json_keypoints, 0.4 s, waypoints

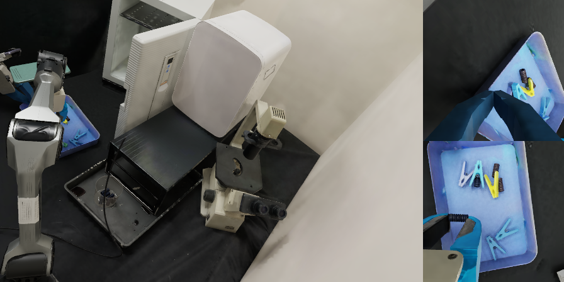R 312 119 84, 12 27 -96, 95 -30 3, 27. L 329 276 47, 46 -37 -81, 53 -61 59, 0. Camera -109 -565 900, 71 23 -67, 57 -75 35
{"right": {"points": [297.9, 86.2, 198.5, 289.5, 125.7, 83.0, 334.5, 111.3, 84.5]}, "left": {"points": [273.7, 320.7, 144.0, 334.2, 269.9, 53.1, 323.6, 282.1, 41.4]}}

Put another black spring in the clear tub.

{"right": {"points": [272.2, -58.8, 226.7, 289.3, -28.8, 111.4, 303.4, -43.0, 111.5]}, "left": {"points": [273.0, 320.6, 142.2, 332.9, 271.4, 50.1, 322.2, 283.8, 38.6]}}
